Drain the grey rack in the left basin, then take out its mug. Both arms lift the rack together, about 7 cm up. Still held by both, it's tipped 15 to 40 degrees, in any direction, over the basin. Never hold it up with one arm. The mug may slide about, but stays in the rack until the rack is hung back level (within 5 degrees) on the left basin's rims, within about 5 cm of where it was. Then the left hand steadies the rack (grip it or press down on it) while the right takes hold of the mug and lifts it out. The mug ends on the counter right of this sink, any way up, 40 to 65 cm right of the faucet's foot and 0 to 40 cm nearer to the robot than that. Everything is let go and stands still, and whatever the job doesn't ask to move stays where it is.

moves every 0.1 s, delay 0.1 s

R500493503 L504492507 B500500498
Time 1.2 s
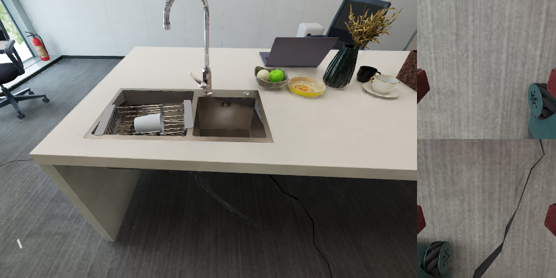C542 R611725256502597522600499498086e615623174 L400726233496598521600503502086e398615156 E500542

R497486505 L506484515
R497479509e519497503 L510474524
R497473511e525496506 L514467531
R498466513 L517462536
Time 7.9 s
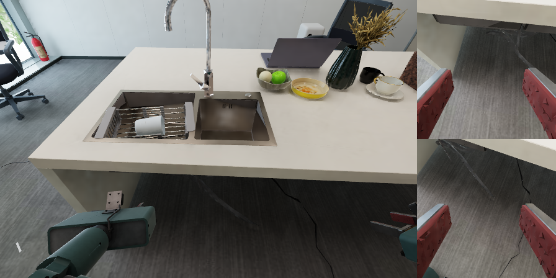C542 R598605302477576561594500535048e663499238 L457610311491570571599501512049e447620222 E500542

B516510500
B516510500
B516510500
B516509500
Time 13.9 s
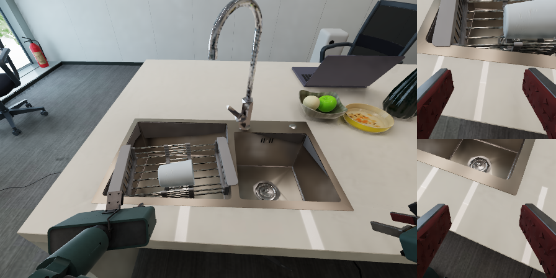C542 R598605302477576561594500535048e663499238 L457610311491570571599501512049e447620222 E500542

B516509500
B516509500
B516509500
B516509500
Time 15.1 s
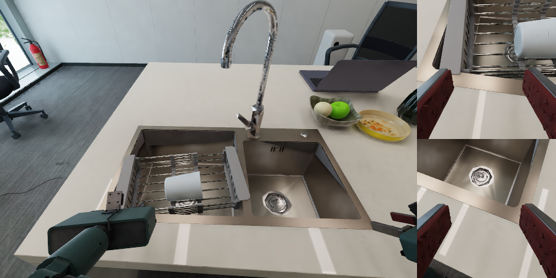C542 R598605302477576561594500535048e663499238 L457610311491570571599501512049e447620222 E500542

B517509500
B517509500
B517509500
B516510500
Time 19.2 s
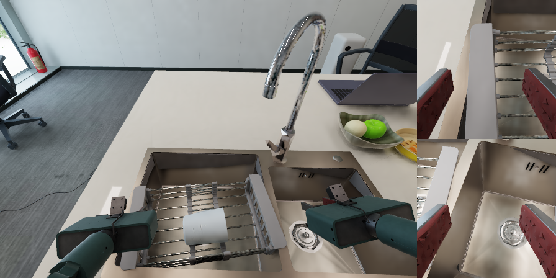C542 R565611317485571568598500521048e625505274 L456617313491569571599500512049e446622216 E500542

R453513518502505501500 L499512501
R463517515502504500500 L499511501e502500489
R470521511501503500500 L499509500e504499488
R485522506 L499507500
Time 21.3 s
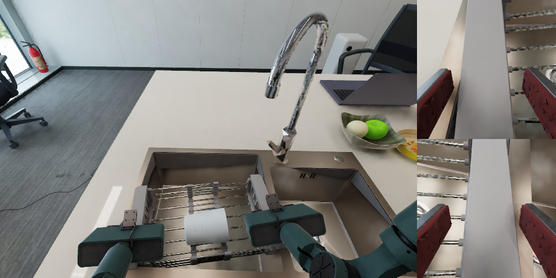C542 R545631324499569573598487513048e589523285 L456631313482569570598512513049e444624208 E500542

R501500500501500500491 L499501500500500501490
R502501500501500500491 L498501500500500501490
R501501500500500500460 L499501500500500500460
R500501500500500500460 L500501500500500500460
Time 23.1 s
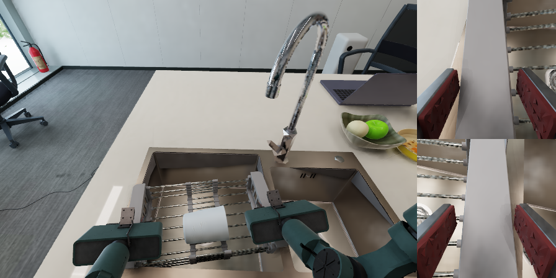C542 R545625324500569573598486514040e589518284 L455626312482569570598513514041e447623210 E500542

R500468502 L499467502e523485511
R500475502 L500476501
R500483501 L500484501
R499492500 L500492500
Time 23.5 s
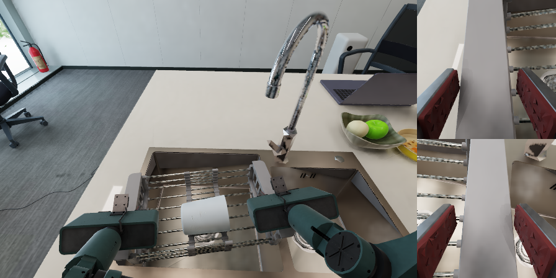C542 R545614325500569573598486514040e592509280 L455615313482569570598513513041e454618214 E500542

R500498501 L500497500
hold
hold
R499496500 L498501500500500499490
R498494500501500498490 L498503500500500498490
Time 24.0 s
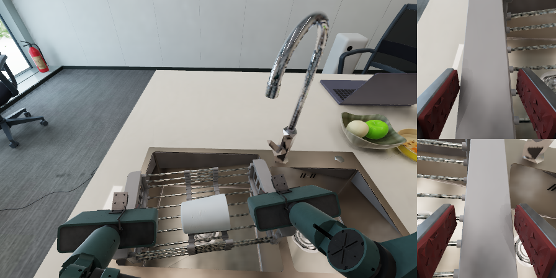C542 R544612325500569573598486514040e592507279 L455614313482569570598512513041e454618215 E500542

R496488500501500494490 L498506500501500495490
R495484499501500492490 L497510500501500492490
R493480500501500490490 L497513499501500489490
R491478499501500489490 L497514499501500488490e497503482
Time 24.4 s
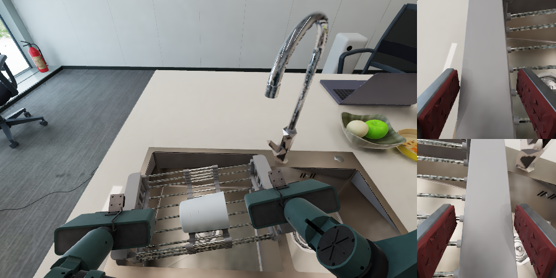C542 R543607325506568573596477513040e587503276 L454616313489570571599503513041e453619212 E500542

R490477499502500489490 L498515499501500488490e498502482
R490477499502500489490 L499515499501500488490
R490480499502500490490 L499514500501499490490
R490483499501500491490 L500512500501499491490
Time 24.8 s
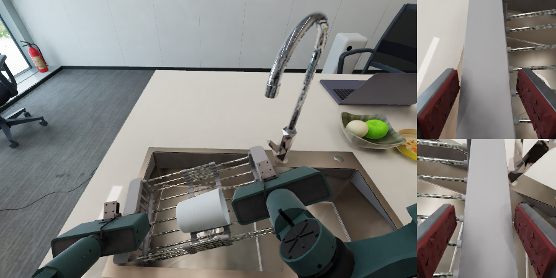C542 R539597324518564575591460513040e578499270 L454623313501569572598485513041e451620205 E500542

R493488499501500494490 L500508499501500494490
R496493500501500497490 L500504500501500496490
R498496500
hold
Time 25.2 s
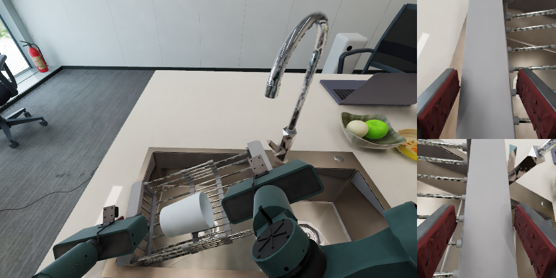C542 R537593324523561576587452512040e573498268 L454626313507568573596477513041e450621202 E500542

hold
hold
hold
hold
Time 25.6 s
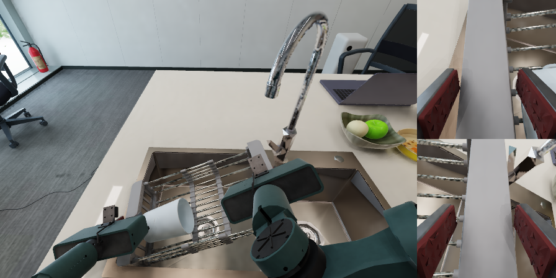C542 R537593324523561576587452512040e573498268 L454626313507568573596477513041e450621202 E500542

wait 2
R501504500500500501490 L500500500500500501490
R503509501500500503490 L500500500499500503490
R505516501499500506490 L499500500499500506490
R507522501499500508490 L499500499499500508490
R509529501499501509490 L500499500499500510490
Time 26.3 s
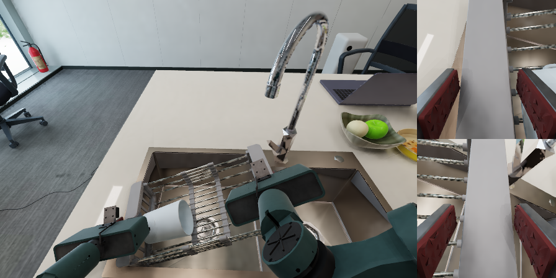C542 R538598324519563575590458513040e575500270 L453626313503569572597482513041e450621202 E500542

R509534501499501511490 L501499500499500511490
R509535501499500511490 L502500500499500512490
R509536501499500511490 L503500501499501512490
R508532500498500510490 L502499501499501511490
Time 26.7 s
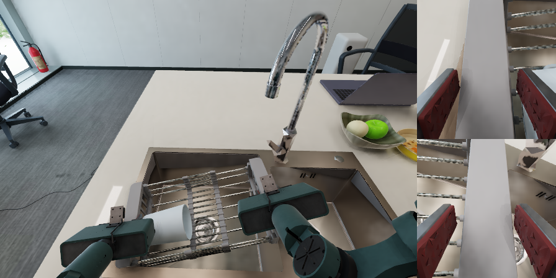C542 R542613324508567574595473513040e581507276 L453627313491570571599499514041e450621204 E500542

R507528500498500509490 L502499500499501510490e507496502
R504523501499500506490 L503501500499500507490e507496499
R503518500500500504490 L502502501499500505490
R502515499 L501506500
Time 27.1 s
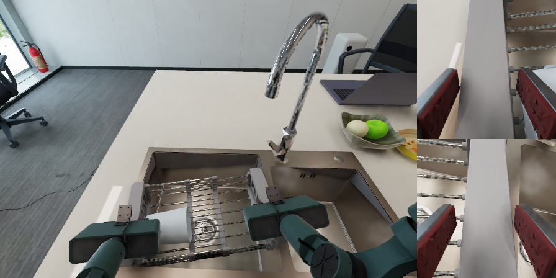C542 R544624325500568573598485513040e586515282 L455627313482569570598511514041e452620205 E500542

R501513499 L501508499
R500510499 L501508498
R500509498 L501508499
R500506499 L500506499
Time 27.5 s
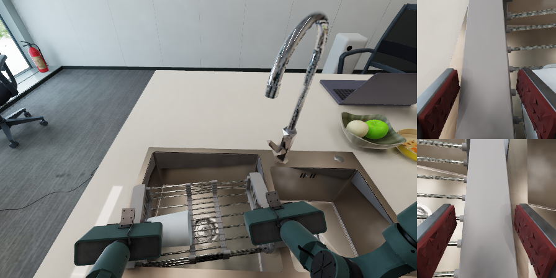C542 R544629325499568573598487513040e587520284 L455630313481569570598512514041e451621204 E500542

R501505500 L500505499
R501504500 L501504500e503498494
R500503500 L501503500e504497495
L500502499
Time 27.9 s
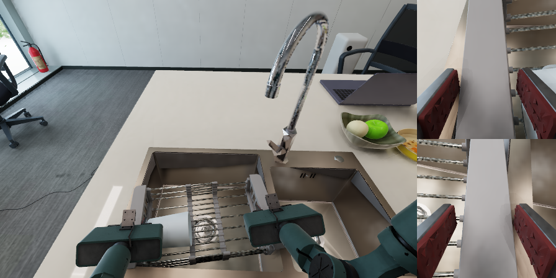C542 R544631325499568573598487513040e586522284 L455631313482568571598513513040e450621203 E500542

hold
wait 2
R501501500499500500514
R501501500499500500508
hold
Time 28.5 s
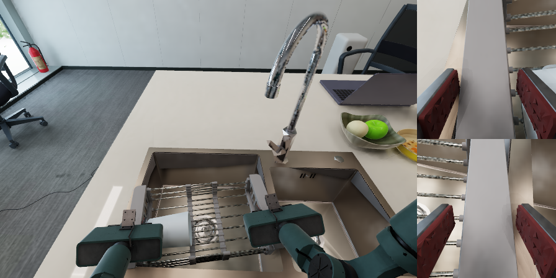C542 R544631325499568573598486513047e586522284 L455631313482568571598513513040e451620202 E500542

hold
hold
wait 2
R500490499
R500479500
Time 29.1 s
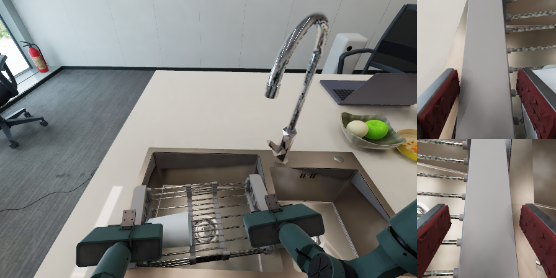C542 R545631324500568573598486513049e586521284 L455631313482568571598513513040e451620202 E500542

R493475501500492500500
R486476501500484499500
R481485501500479498500
R477494501500475497500
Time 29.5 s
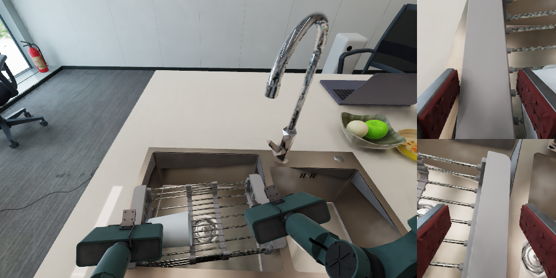C542 R540621325489569572594485529049e591513282 L455631313482568571598513513040e451620202 E500542

R477499501499473497494
R477500501499474497494
R478500501500474497495
R477500500500474497500
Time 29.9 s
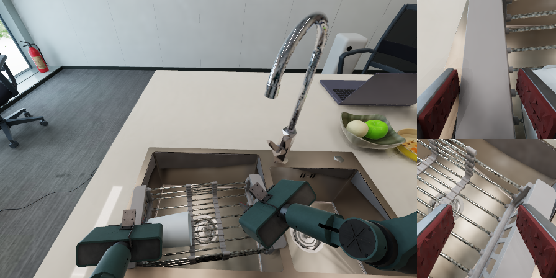C542 R530620325465570561574481565043e599511282 L455631313482568571598513513040e451620202 E500542

R477500500499474497500
R477501500499474497500
R478501500499474497495
R478500500499474497495
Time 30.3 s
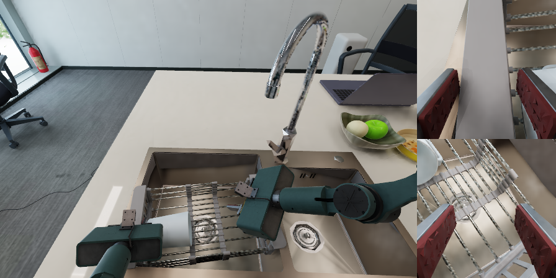C542 R519621325447573542541478589040e607514283 L455631313481568571598513513040e451620202 E500542

R478501500499474498500
R478502500499474498500
R481502500499477497495
R483501499499480497495
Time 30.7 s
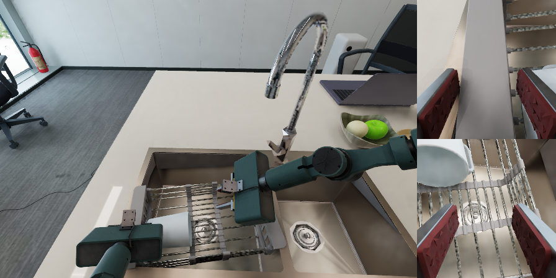C542 R510621325438576518502478598036e610524287 L455631313481568571598513513040e451620202 E500542

R487500500499486499500
R490501500499490499500
R495501499500495499500
hold
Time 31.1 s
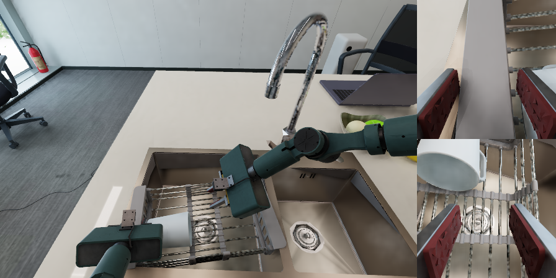C542 R505621325438578505482479596033e607530289 L455631313481568571598513514040e451620202 E500542

hold
hold
hold
R495509499
R490517499
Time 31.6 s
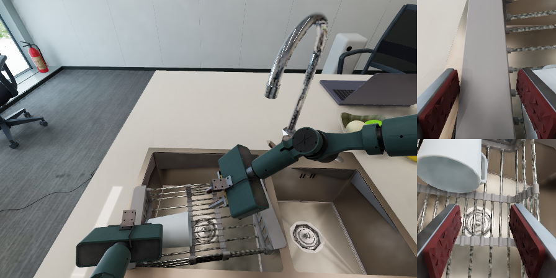C542 R504621325437578505482479596033e606531289 L455631313481568571598513514040e451620202 E500542

R485524498
R482529497
R482525496
R482520497
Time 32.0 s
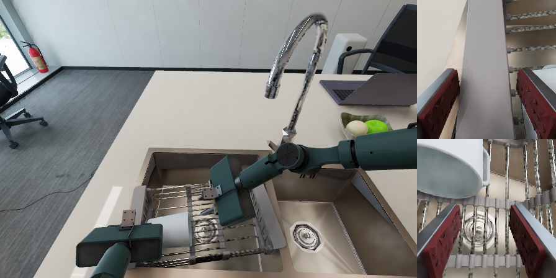C542 R498631324437578505482479596033e600538290 L455631313481568571598513514040e451620202 E500542

R483515498
R484511497
R483507497
R483505497
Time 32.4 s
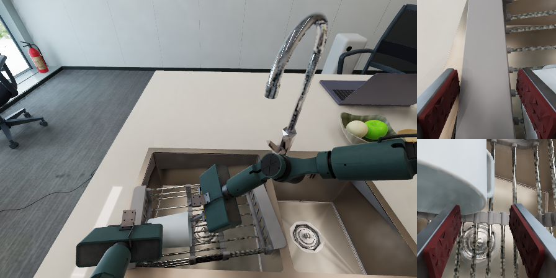C542 R491637323437578505482479596033e593544290 L455631313481568571598513514040e451620202 E500542

R484505497
R484504497
R491502498
R498501499
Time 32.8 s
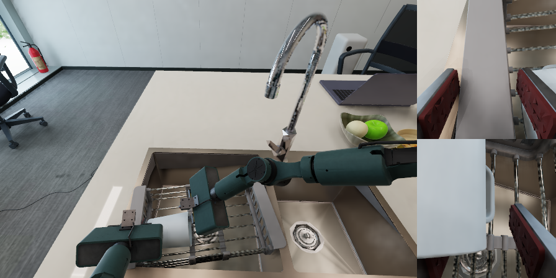C542 R484638322437578505482479596033e587546289 L455631313481568571598513514040e451620202 E500542

hold
hold
hold
R500501500500500500489
R500500501500500500489
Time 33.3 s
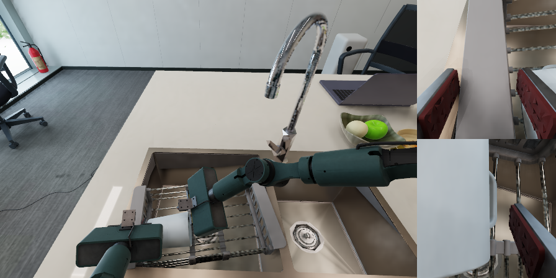C542 R483638322437578505482479596030e586546289 L455631313481568571598513514040e451620202 E500542

R500500500500500500473
R500501500500500500476
R500501500499500500486
R500500500499500500487
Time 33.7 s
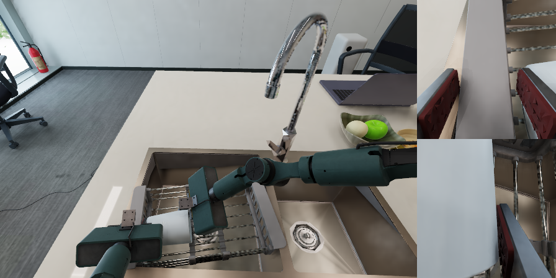C542 R484639323437578506482478596013e586546289 L455631313481568571598513514040e451620202 E500542

R500500500500500500488
R500501499500500500489
hold
hold
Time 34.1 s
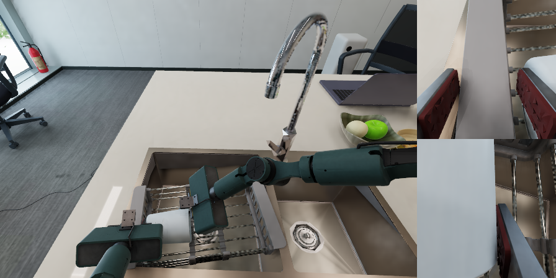C542 R484638323437578506483479596011e587546289 L455631313481568571598513514040e451620202 E500542

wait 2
R506495501
R513489503
R520489504
R526491506
R531488505
